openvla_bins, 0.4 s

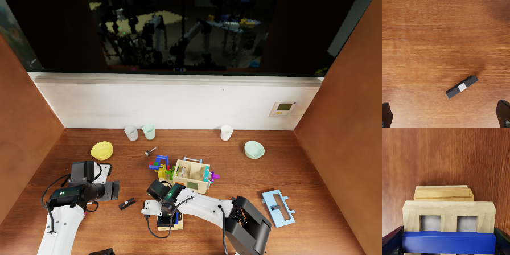R -117 380 742, -28 65 71, -2 -74 67, 66. L -339 250 698, -4 25 97, 100 0 4, 84. Camera 886, 3 -69 -73

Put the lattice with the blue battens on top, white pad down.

131 135 132 127 130 126 149 128 128 128 128 128 128 229
